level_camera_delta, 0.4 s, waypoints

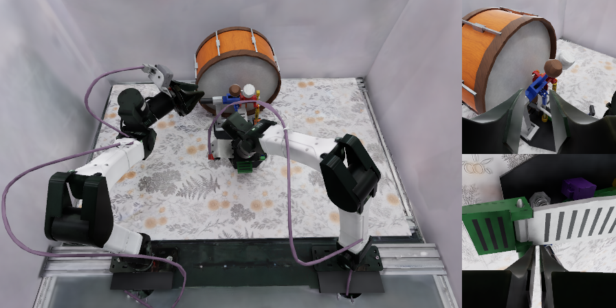R 51 784 464, -16 93 34, -8 -35 93, 3. L -112 553 547, 76 -13 64, 64 -1 -77, 29. Camera 853, -2 86 51, 100 2 0

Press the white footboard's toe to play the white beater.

R478496467494500505501 L500500500500500500501
